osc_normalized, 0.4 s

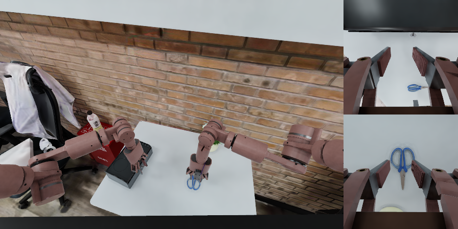R 381 -124 80, 1 0 -100, 28 96 0, 42. L 433 153 85, -8 -15 -99, 91 -41 -1, 42. Base. Camera 58 1 839, 72 0 -69, -1 -100 0

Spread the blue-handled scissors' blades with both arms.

[0.000, 0.000, 0.000, 0.000, 0.000, 0.000, -0.07, 0.000, 0.000, 0.000, 0.000, 0.000, 0.000, -0.04, 0.017, 0.052, -0.060]
